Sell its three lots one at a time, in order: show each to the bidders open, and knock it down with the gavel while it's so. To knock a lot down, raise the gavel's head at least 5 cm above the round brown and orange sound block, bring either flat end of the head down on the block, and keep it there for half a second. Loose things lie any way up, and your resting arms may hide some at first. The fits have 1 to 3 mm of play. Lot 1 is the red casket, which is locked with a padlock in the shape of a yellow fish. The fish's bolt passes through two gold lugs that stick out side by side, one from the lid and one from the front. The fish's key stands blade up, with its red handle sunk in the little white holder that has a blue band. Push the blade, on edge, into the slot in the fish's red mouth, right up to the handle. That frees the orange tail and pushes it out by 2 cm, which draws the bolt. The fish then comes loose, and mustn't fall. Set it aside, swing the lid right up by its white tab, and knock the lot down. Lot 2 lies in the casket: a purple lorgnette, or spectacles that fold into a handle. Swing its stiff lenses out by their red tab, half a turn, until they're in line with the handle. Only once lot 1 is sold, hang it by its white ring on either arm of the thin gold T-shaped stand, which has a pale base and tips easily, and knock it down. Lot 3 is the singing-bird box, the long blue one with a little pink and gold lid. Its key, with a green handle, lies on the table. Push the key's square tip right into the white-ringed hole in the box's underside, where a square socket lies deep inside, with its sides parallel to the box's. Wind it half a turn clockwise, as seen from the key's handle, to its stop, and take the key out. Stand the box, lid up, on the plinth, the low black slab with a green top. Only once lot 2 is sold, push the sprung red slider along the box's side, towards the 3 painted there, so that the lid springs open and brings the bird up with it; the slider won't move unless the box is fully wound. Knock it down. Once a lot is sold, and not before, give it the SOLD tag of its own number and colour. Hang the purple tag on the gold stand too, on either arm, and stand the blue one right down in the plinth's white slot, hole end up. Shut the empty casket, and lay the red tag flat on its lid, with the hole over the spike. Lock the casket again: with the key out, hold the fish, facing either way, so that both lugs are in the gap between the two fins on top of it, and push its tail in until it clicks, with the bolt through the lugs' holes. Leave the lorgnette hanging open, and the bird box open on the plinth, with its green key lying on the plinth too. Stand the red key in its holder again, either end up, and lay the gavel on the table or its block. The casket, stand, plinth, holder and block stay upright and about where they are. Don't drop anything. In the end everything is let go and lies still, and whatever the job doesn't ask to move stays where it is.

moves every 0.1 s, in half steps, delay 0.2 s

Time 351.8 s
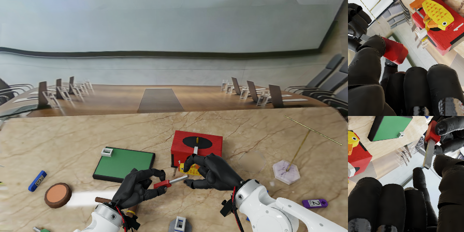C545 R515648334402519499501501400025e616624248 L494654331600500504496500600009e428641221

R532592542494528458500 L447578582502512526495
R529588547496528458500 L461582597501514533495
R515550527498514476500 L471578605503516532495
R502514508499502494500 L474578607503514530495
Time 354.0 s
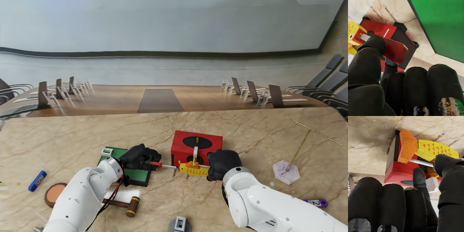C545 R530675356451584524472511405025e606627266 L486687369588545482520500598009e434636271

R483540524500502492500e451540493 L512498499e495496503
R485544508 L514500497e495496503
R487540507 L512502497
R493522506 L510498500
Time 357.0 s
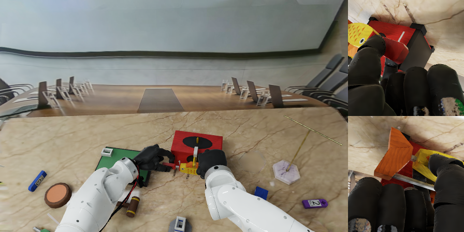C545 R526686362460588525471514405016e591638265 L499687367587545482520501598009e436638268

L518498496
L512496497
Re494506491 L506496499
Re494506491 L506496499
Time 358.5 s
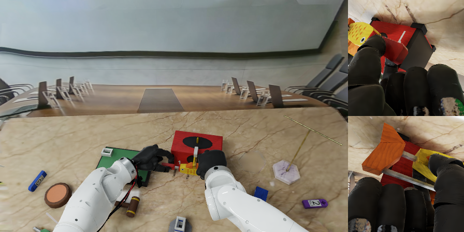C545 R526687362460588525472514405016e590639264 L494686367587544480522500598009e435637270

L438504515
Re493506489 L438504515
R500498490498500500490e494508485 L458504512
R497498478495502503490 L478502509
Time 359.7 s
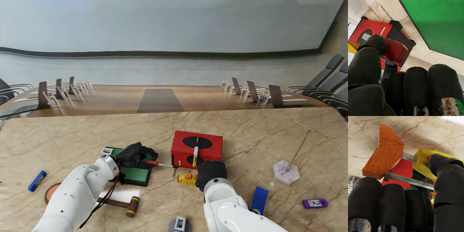C545 R524686349459589522470510405016e591641255 L482687370587545481521500598009e431633273

R493496481
R494500483e491508478
R494500485498500500490e486510475
R494500483
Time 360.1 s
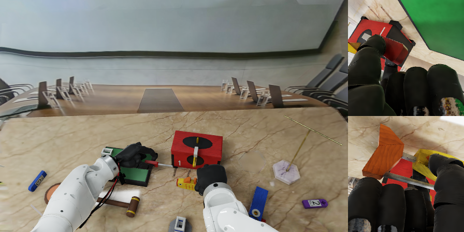C545 R523686346460589523470511405016e591642252 L482687370587545481521500598009e430633273

R494496485
R496496491
R497498495
Re491504490 Le495494505
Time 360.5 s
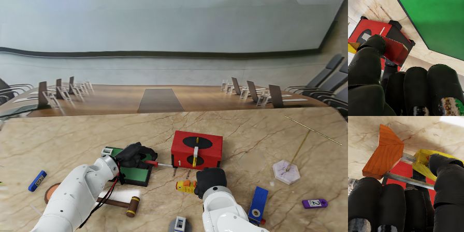C545 R523686343459589522469509405016e589643249 L482687370587545481521500598009e430633273

Re491504490 Le495494505
hold
hold
hold
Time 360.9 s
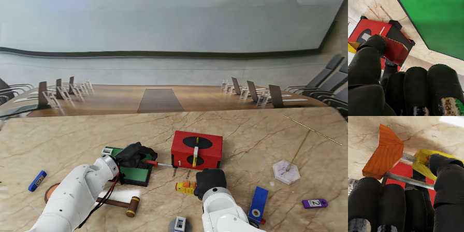C545 R523686343459589521470509405016e589643248 L482687370587545481521500598009e430632274

hold
hold
hold
hold
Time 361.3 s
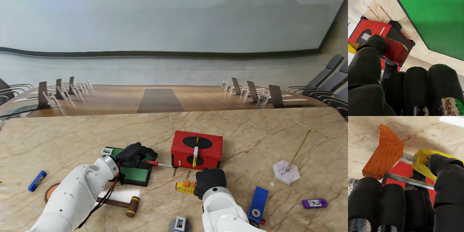C545 R523686343459589522470509405016e589643248 L482687370587545481521500598009e430632274

hold
R500518500499500502490
R500534500
R501536498499500502490
R501530498499500502490
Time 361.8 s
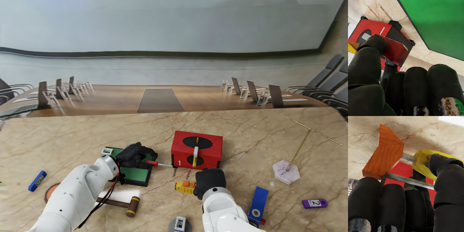C545 R522689343457588521470508405016e588643247 L482687370587545481521500598009e430632274

R502526500499500502490
R502524500e487506487
R502520500499502502490e487506487
R501518498
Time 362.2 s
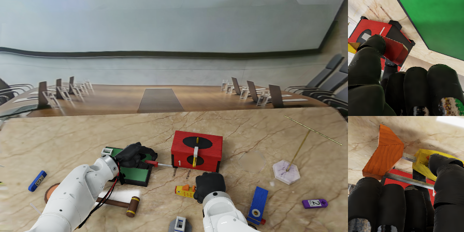C545 R522694343456587521470508405016e586644245 L482687370587545481521500598009e430632274

R504512499
R502512500
R502516500
R501514498
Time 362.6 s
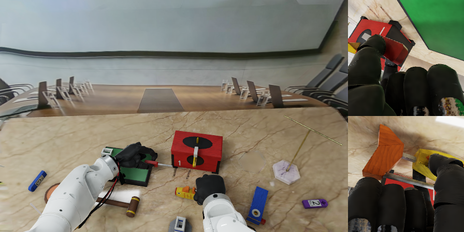C545 R522696343455587521469507405016e585644244 L482687370587545481521500598009e430632274

R502508500
hold
hold
hold
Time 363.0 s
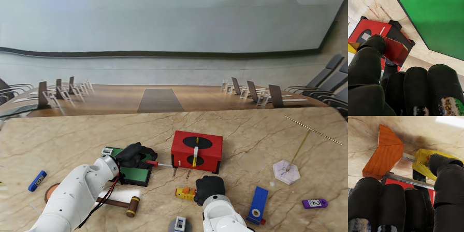C545 R522697343455587521469507405016e585645244 L482687370587545481521500598009e427632271

hold
R500500500498500500524 L513472468515514521495
R500500500498500500524 L525444439530526542495
R500500500500500500517 L534426418539532551495
L535430414539532551495
R517466494 L537434413536532549495
R536434486 L536438416536532549495
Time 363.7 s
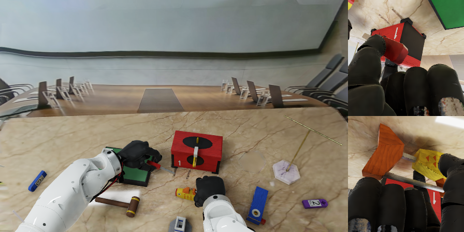C545 R522697343455587520469506405033e587644244 L487675357563575482540488591009e415630262

R531420493507482488500 L536454416537532551495
R517428502514466474500 L536468418536532549495
R498444517520454464500 L538484415536532549495
R486460526522450462500 L536496418536530549495
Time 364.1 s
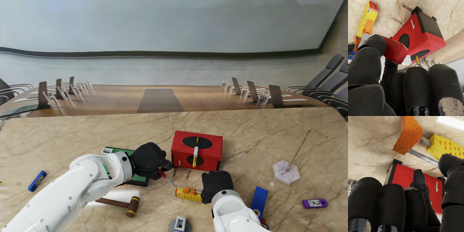C545 R528684342461590519481513403033e595640246 L493666342528596495564485576009e406625257

R484470528521448460500 L538506417536530549495
R484468528523450460500 L540510417534532548495
R486470530523450460500 L542514414534532548495
R484472528521448460500 L542514414534532548495
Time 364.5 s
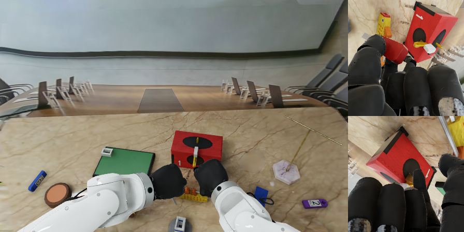C545 R524676348483595524529529409033e603633255 L499668325488597523583497556009e405625256

R486470530521450460500 L531508441519520526495
R486470530523450460500 L519500475503508505495
R487470532523450460500
R489470531521450460500
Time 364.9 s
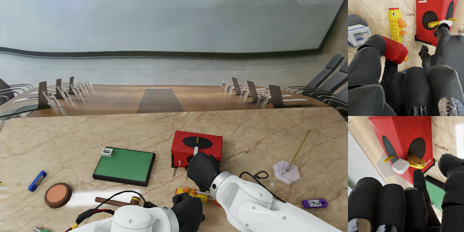C545 R521671353497594535563528428033e607628264 L504670316476590535589505546009e407626257

R487468532521450460500
R487470532523450460500
R487470532523450460500
R489470531523450460500
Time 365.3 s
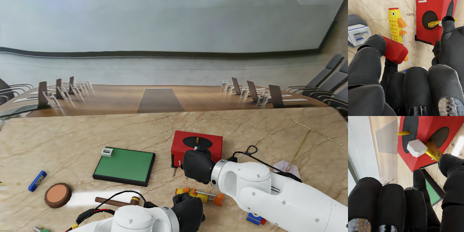C545 R517665358507586550591515461033e609620273 L504669316476590535589505546009e407627257

R495480522513472476500
R502494510503494493500
hold
hold
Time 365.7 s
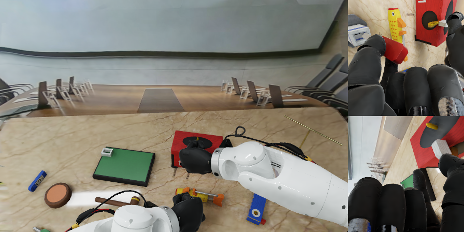C545 R516661362510579560598501483033e609615280 L504669316476590535589505546009e407627257

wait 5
R503518512 L506514499500498498495
R503536522 L511528495499498496495
R504542526500502498500 L508546492
R504536524 L503550495
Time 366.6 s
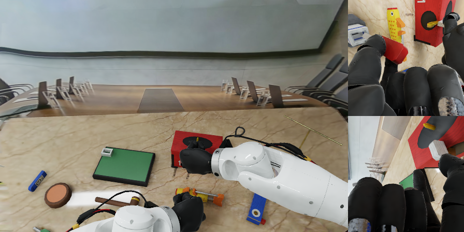C545 R516665364510579560599500483033e608615280 L505671316477591536588504547009e408627257

R500522516 L499538496
R501516512 L499532496
R498512511 L500528498
R500512510 L500528498
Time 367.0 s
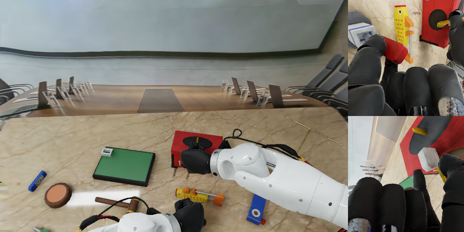C545 R517670368511579560598499482033e606617282 L505678316478591536588503547009e409628256

R500508508 L501522498
R500508508 L501520498
R497504505 L500520498
L500520498
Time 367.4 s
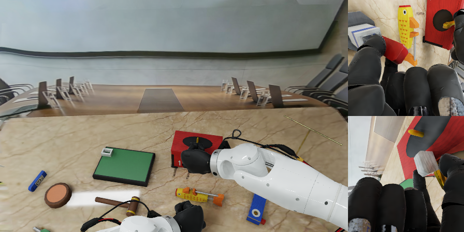C545 R518673370511579560598499482033e605617282 L505682316477591535588504547009e409629255

L500518498
L499514496
L500508498
L500504498
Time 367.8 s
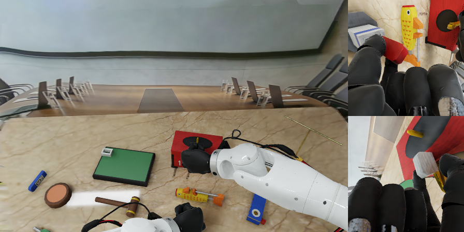C545 R517673370511579560598499482033e604618283 L505685316477591535588504547009e409629255

hold
hold
L500504498
hold
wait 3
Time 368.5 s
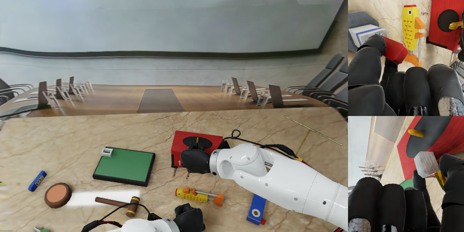C545 R517673370511579560598500482033e604618283 L505685316477591535588504547009e410629255

R500500500500500500472 L500500500500500500525
R500500500500500500472 L500500500500500500525
R500500500500500500492 L500500500500500500515
hold
hold
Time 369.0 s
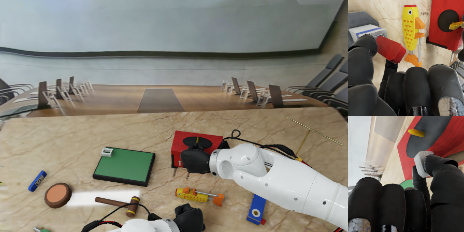C545 R517673370511579560598500482010e604618283 L505685316478591535588504547026e409629255

hold
R502498500500500500508
R502498500
R500500500
L502454489500496498500
L504408481497494495500
R503472512490500502500 L470414519490482482500
R505444523481500505500 L426444562485470473500
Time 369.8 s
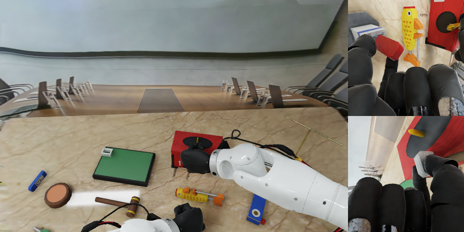C545 R517673370511579560598500482010e604617284 L505677314478592533587504549026e407627254

R508428541479502505500 L395466586484464475500
R510430551481502505500 L392472585482464475500
R513438563481502505500 L388484582481462474500
R514442571481502505500 L382496577481460472500
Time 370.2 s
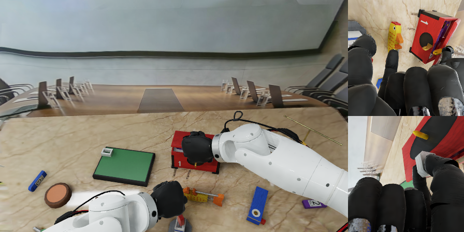C545 R518663374508589545599499483009e602613289 L490669326493599515574495567026e400621251

R516456576479504505500 L380526557479460472500
R516468576476504504500 L378548541479458470500
R518480578476502504500 L382570521477460471500
R518490578476502504500 L385580510477462472500
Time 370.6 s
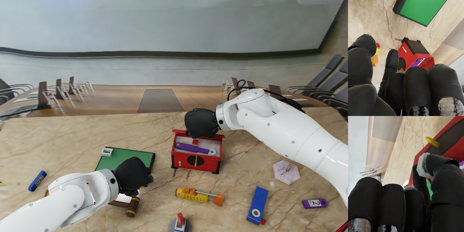C545 R520653387505595530598501483009e594606298 L469672338514599501551492585026e394614246

R514498550485504499500 L392586505477462472500
R509502521 L392586505477462472500
R505502503 L437552502486478485500
R505502503 L478520501495494497500
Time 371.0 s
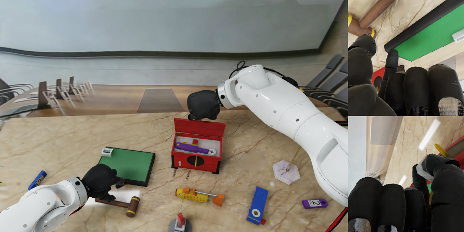C545 R521652397503598520598500482009e583599306 L446689340536593492524499597026e393614242

R505502503 L504498501
R504502501 L502496501
R504502501 L502496501
R504502501
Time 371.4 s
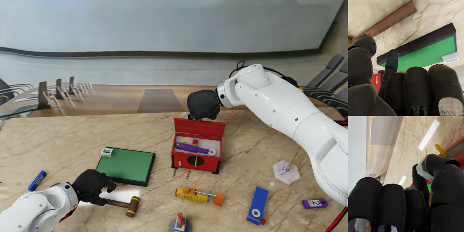C545 R521652397504598520598500482009e583599306 L444690340537593491523500597026e393614241

R504502501
R504502501
R504502501
R504502501
R504502501
R504502501502500500519 L508520500500498500508
R504502501502500500519 L514540499500496500508
R504502499500500500510 L519550495
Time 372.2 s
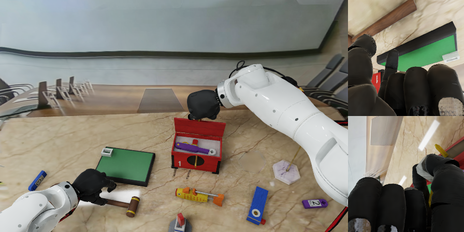C545 R522652397504598520598500482013e583599306 L445691340537593492523499597029e394616241

L517546494498496500500
R500482492502500500500 L516542496
R499462486506500499500 L514538497
R493472481520498497500 L508524498
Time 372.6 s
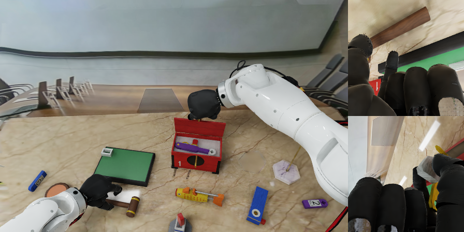C545 R523651397505598521598499482021e586599305 L448699339537592492521500598033e397620242

R487490478532498497500 L502510500
R483512469534496496500e555526463
R482516467534496496500e547522462
R484518467536496496500
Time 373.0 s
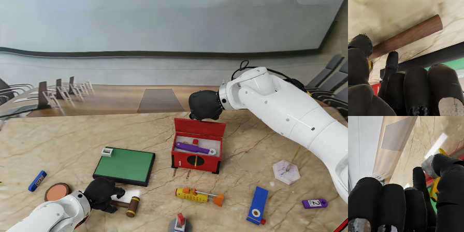C545 R523648395510590543598499480022e595603299 L449702339537592492520500598033e399622242

R482518467534496496500
R484520467534496496500
R484518469534496496500
R484520467532496495500
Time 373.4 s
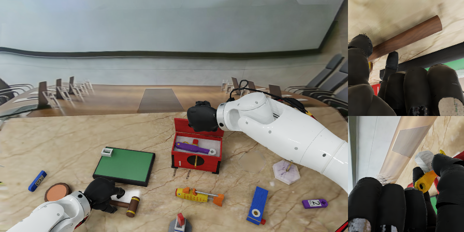C545 R523650391514574566598499480022e602607293 L449702339537592492520500598033e399622242

R484520469532496495500
R484520469534496496500
R486522468532496497500
R489532480526496496500
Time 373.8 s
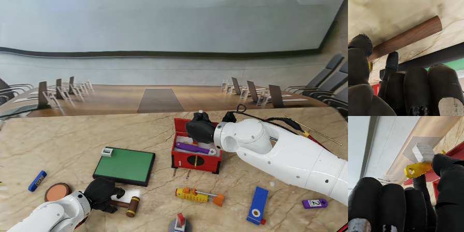C545 R522652388516556581598499481022e604611288 L449702339537592492520500598033e399622242

R492538494520498497500
R496534511510500500500
R497528521
R497512531
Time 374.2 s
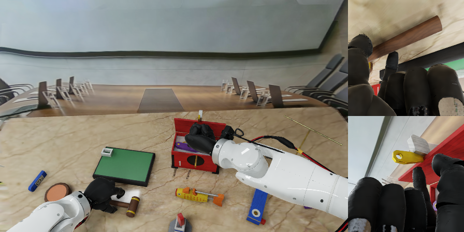C545 R522658387517542589598499481022e603614287 L449702339537592492520500598033e399622242

R498498533
R497490523
R496488519
R494490520
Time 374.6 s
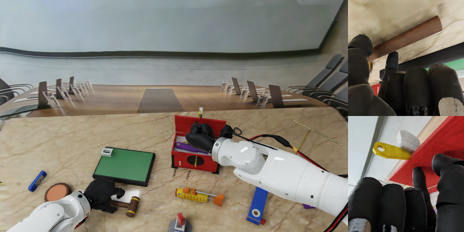C545 R523661393518542589598499481022e600615289 L449702339537592492520500598033e399622242

R495488522
R493490514
R493490512
R493492512
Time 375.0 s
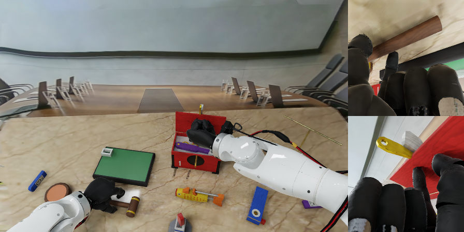C545 R524660396518542589598499481022e599615290 L449702339537592492520500598033e399622242

R493490514
R493490516
R493490512
R493490506
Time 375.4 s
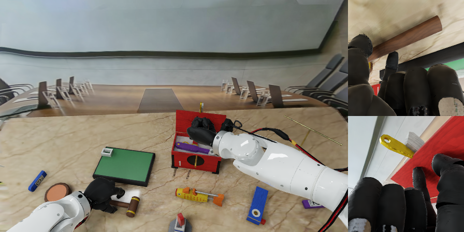C545 R524660398518542589598499481022e598615291 L449702339537592492520500598033e399622242

R490492502
R490492500
R490492500
R490492500
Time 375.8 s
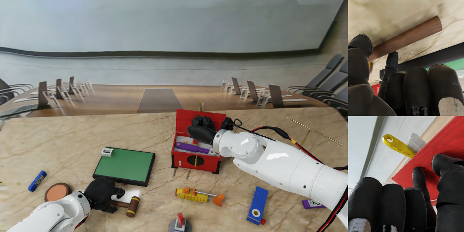C545 R524660399518542589598499481022e597614291 L449702339537592492520500598033e399622242

R490492500
R490492500
R490492500
R483480455494502510500 L500500500500500500465
R477468411490506517500 L500500500500500500465
R477482421479516532500 L500500500500500500491
R485502454469526544500 L500500498500500500491
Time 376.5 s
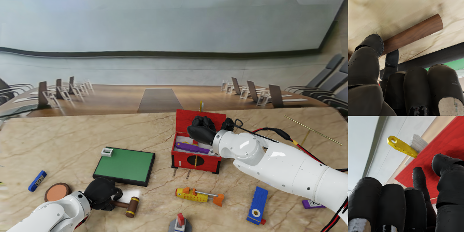C545 R524657392519546587597503477022e600615289 L449702339537592492520500598013e399622242

R495506479468530549500 L500500500500500500491
R494508485466530549500
R497510488466530547500 L491452498495496497491
R497508488468532547500 L485402495490490492491
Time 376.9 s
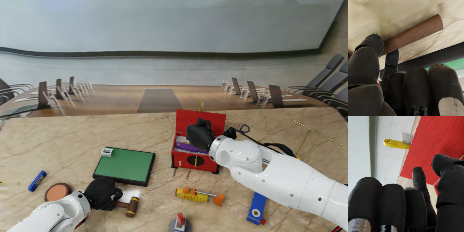C545 R524659386518570569585524454022e602619283 L449702339537592492520500598013e398620242

R497508488468532549500 L463408500479476480491
R495506487468532549500 L450448495467466473491
R500506490466532549500 L440476489462462470491
R498506490468532549500 L439480492462460470491
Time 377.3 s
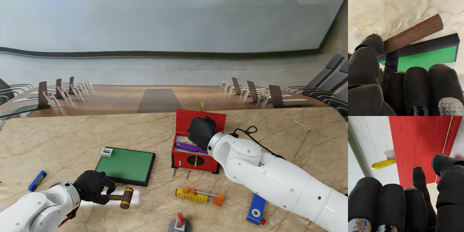C545 R526662384503590543557534425022e598625280 L443687338555582483502518598013e393613239

R500506492468532549500 L437484492461460472491
R500506490468532549500 L437482494463460472491
R502506491468534547500 L437480494462460470491
R502508491468534549500 L437482492462460470491
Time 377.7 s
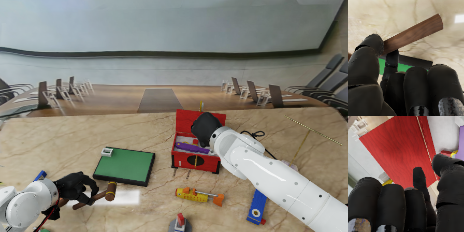C545 R527664383483595525530529409022e595629277 L433684336575564481485544589013e391610238

R503508493468534549500 L437482494462460470491
R506510492466534547500 L437482492460460470491
R504508493466534549500e463526482 L437480494462460470491
R507508494468534549500e463526482 L439478496462460470491
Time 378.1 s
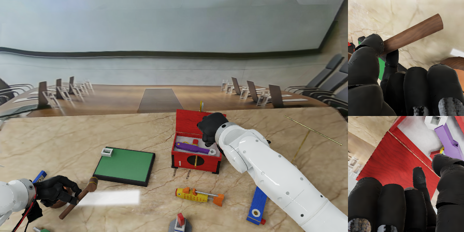C545 R528666381453588508497508400022e589634274 L420681333593537492476575561013e390608238

R506512492466536547500 L439480496462460470491
R509512494466536547500 L439478496462458470491
R501504498482520529500 L439478496462458468491
R502502500496506509500 L439478496464460467491
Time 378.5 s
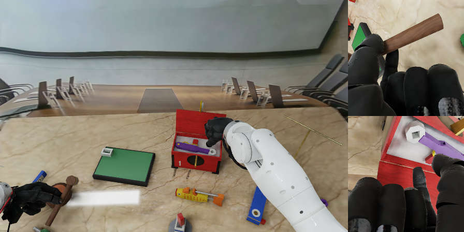C545 R529668379431572503477482404022e584637272 L410677331598518510480592534013e389607239

R496498499 L440478498464460469491
R496498499 L444480497462460470491
R496498499 L465486500479476482491
R496498499 L488494503497492495491
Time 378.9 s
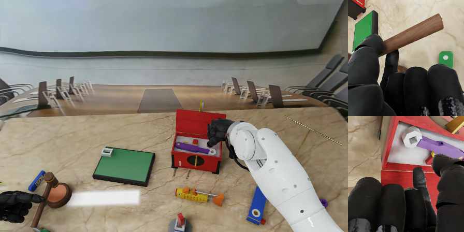C545 R530669379429570504475480405022e583638272 L398673329593502537498600501013e389607241

R496498499 L500496502
R498496499
R498498500 L500498502
hold
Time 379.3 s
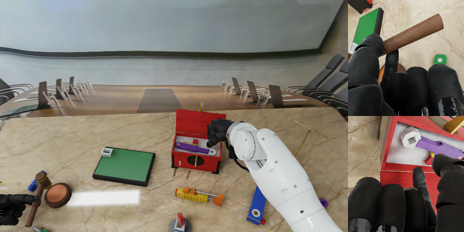C545 R529669379428569504475480405022e583638271 L397673329592501539499600500013e390607242

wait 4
L500528500502498500491
L498554500
L500554498500498498491
L502540500501498498491
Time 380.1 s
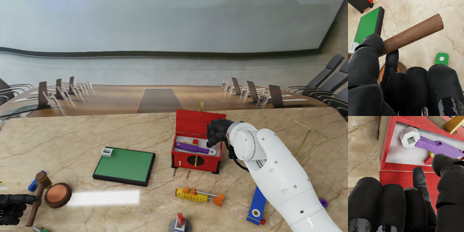C545 R529669379428569504475479405022e583639271 L397678330592500539499600502013e391609243

L500536500
L500538498502498500491
L500530500
L500526498
